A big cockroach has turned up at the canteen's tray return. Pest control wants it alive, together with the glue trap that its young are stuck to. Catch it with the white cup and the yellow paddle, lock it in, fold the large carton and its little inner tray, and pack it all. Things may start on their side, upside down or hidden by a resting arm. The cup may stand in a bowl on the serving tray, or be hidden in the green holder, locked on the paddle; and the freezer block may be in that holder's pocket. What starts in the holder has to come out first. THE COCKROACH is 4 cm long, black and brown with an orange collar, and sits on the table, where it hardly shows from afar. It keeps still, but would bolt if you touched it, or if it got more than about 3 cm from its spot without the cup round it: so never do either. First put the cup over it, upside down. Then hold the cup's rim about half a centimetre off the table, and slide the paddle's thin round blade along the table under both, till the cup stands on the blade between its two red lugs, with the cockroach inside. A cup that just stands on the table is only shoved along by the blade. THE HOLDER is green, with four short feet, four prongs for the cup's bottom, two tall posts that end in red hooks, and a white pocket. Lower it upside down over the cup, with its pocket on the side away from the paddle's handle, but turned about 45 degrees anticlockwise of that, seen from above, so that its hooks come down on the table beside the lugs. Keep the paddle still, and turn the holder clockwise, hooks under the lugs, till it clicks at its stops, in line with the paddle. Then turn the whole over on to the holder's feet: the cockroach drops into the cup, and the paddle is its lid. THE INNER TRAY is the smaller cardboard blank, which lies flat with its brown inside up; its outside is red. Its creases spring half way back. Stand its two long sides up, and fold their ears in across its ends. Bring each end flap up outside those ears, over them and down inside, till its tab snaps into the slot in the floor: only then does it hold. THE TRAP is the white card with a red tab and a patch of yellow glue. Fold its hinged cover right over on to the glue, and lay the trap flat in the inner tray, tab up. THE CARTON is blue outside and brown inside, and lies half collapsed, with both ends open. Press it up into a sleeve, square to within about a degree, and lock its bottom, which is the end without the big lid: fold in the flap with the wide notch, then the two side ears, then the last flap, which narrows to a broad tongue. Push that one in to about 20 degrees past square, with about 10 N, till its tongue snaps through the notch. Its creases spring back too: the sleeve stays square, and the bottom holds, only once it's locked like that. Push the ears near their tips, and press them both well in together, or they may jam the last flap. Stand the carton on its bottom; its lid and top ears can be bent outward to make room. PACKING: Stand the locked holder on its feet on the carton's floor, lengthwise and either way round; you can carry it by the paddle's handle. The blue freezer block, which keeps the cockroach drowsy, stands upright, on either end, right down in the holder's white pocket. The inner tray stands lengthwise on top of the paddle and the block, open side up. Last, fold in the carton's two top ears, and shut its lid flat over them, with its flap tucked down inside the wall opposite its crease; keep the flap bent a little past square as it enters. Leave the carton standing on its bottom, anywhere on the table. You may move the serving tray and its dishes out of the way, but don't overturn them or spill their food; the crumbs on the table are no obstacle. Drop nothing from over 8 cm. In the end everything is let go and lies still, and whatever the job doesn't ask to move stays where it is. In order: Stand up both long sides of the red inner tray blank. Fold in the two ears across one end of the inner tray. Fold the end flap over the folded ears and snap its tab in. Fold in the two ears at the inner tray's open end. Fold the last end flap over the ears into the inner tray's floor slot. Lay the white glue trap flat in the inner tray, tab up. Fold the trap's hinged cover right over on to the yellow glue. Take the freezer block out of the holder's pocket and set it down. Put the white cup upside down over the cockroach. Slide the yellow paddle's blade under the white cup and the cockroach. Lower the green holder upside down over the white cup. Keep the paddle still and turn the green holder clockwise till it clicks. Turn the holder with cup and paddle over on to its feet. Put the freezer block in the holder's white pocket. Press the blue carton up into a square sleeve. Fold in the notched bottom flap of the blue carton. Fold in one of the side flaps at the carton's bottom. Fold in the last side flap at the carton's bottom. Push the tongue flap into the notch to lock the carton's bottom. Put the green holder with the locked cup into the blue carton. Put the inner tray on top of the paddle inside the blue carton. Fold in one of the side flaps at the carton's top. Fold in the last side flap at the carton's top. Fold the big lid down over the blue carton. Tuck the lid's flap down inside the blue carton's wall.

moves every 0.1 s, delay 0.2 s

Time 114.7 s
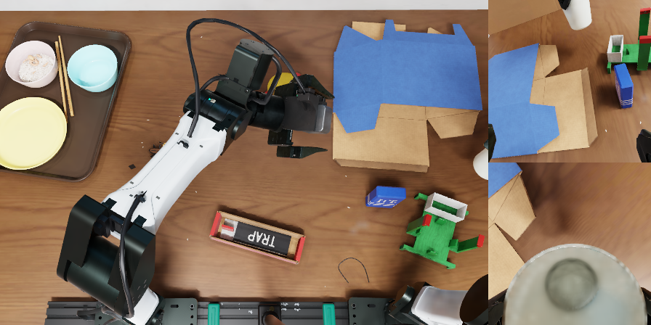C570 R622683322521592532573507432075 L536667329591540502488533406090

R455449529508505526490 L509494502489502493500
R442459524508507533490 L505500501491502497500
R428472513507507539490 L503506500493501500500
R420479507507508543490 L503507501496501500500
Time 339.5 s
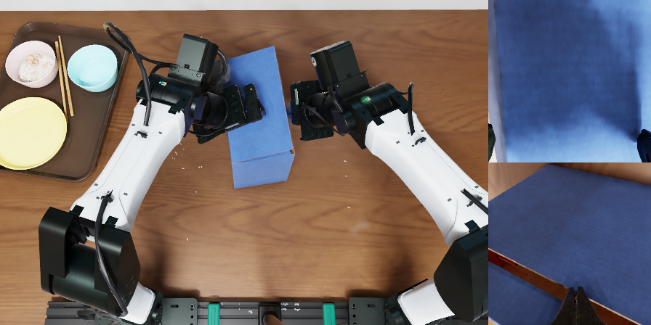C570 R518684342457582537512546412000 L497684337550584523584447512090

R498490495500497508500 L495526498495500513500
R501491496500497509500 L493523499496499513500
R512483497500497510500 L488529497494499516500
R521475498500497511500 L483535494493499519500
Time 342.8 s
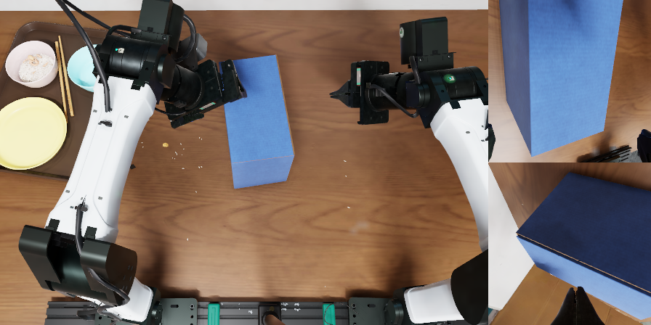C570 R537670344443574536504546412000 L488665336550584520584447513090

L500494500
L500497500
L500498501
L500498501
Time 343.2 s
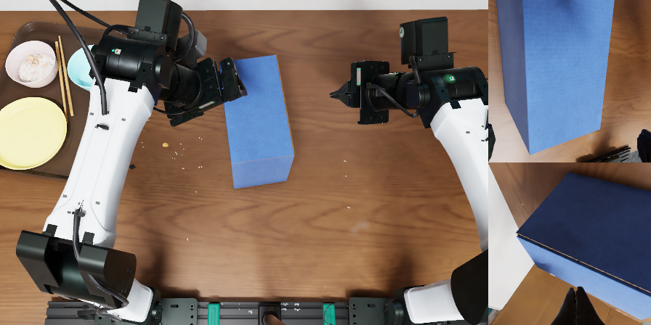C570 R537670344443574536504546412000 L488663336551583522584446511090

L500498501
L500498501
L500498501
L500498501
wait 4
R514498496500500501540 L487498493
R529495493500500501540 L475497486500501500500
R545491490502499501540 L458496476
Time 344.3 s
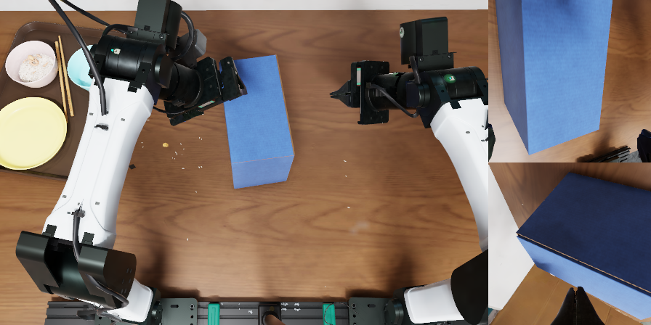C570 R538670343443574536503546411009 L487662337551583522583446511090

R552485487505498500531 L449498469499503500500
R537485490507496500521 L459502475499504500500
R520489493507494499507 L474504484501505500500
R504493495506493499500 L492508491500506500500
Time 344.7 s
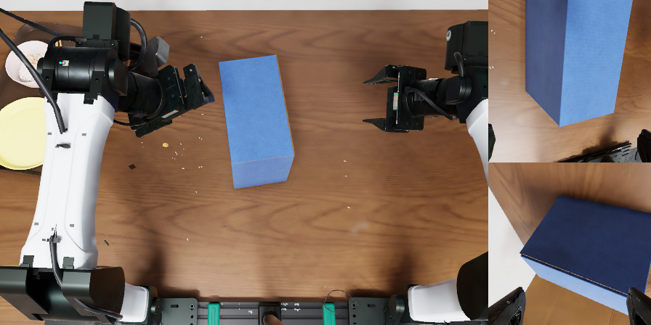C570 R554670340444575535498541409067 L472658330550583524583446515090

R500496497504495499500 L499510493498505500500
R498496499503496500500 L502510494497504499500
R498497499502498500500 L502510494497502499500
R499497500 L501510495496502499500
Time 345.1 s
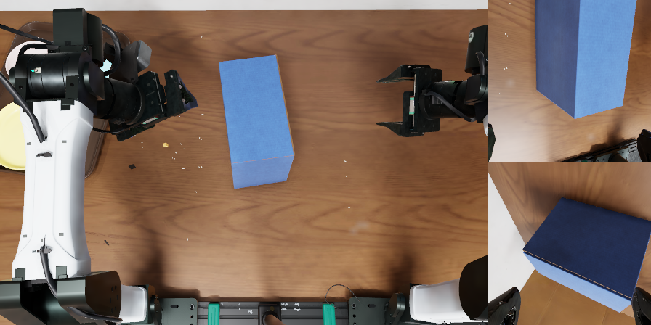C570 R558668339443574536502545411070 L468657328551582525583445511090

R499498499 L501510495496501500500
R499498499 L501509496497501500500
R499498499 L501509496497501500500
R499498499 L501509496497501500500
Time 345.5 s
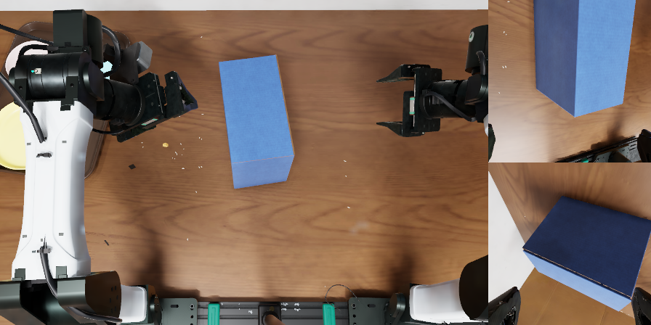C570 R557668339442574535503545411070 L468657328551582525583445510090

R499498499 L501509496497501500500
R499498499 L501509496497501500500
L501509496497501500500
L501507497
L501505498
L501503499
hold
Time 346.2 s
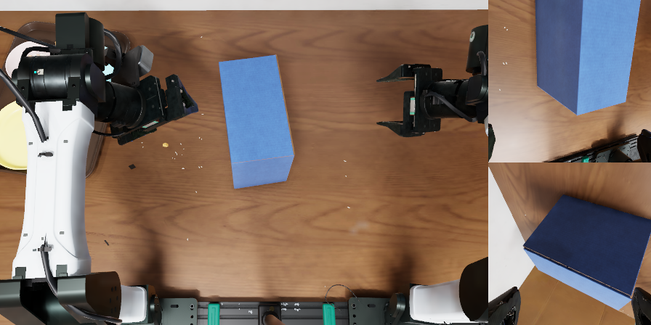C570 R557667339442573536503546411070 L468659327552583523583445511090

hold
hold
hold
hold
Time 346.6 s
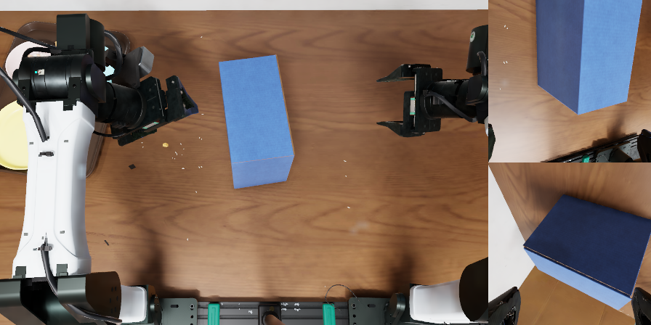C570 R557667339442573536503546411070 L468659326552583522583445511090

hold
hold
hold
hold
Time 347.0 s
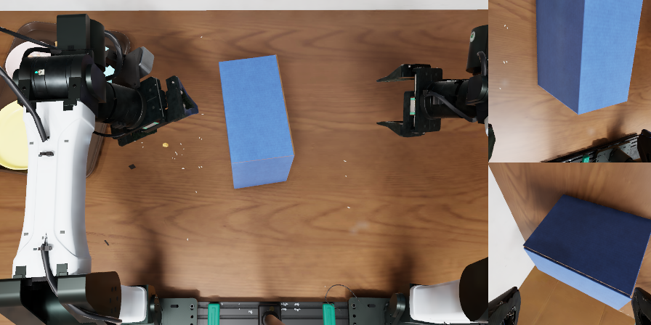C570 R557667339442573536503546411070 L468660326552583522583445511090

hold
hold
hold
hold
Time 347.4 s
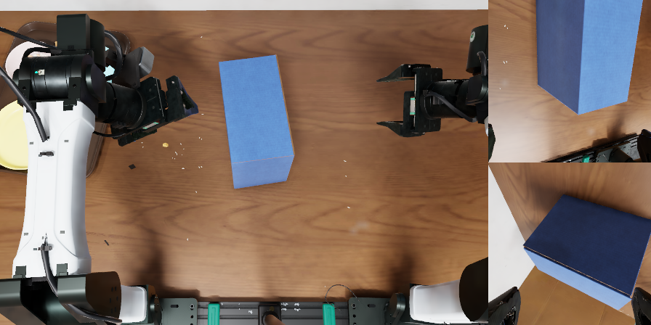C570 R557667339442573536503546411070 L468660326552583522583445511090

done
